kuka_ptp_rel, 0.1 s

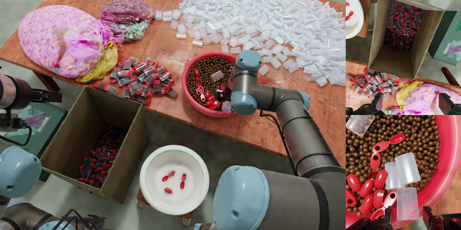R joints 83 -79 108 -120 -90 -166, 539 -238 124, 0 0 -100, -37 -93 0, 52. L joints 72 -125 113 -103 -83 -16, 377 357 407, 45 -1 -89, 0 100 -1, 88. Camera 51 -22 1014, 44 1 -90, 6 -100 2

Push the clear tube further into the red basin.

R: PTP_REL {A1 0.00, A2 0.09, A3 0.03, A4 -0.13, A5 0.00, A6 -0.01}
R: GRIP(51.6)
